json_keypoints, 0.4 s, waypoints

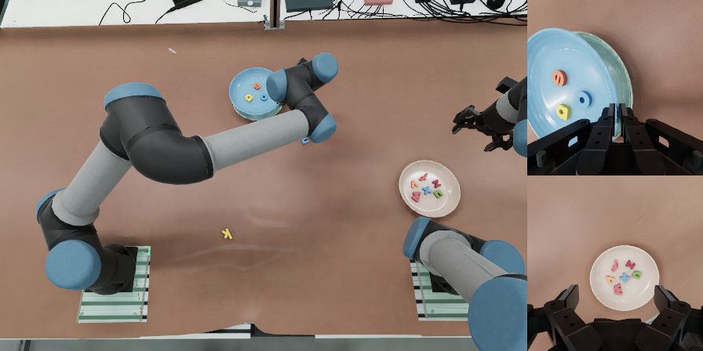R 330 -518 255, 0 1 -100, -58 -82 0, 85. L 568 -9 81, 21 38 -90, -45 -78 -44, 6. Camera -50 36 1046, 33 2 -94, 0 -100 -2
{"right": {"points": [330.0, -518.2, 375.3, 360.0, -474.8, 255.5, 299.3, -560.4, 255.2]}, "left": {"points": [542.3, -55.0, 189.5, 562.2, -19.6, 75.8, 573.8, 0.6, 87.1]}}

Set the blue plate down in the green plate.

{"right": {"points": [330.5, -518.7, 375.3, 360.4, -475.3, 255.5, 300.2, -560.8, 255.2]}, "left": {"points": [543.7, -54.7, 171.0, 565.2, -17.6, 58.5, 574.3, -2.0, 67.1]}}
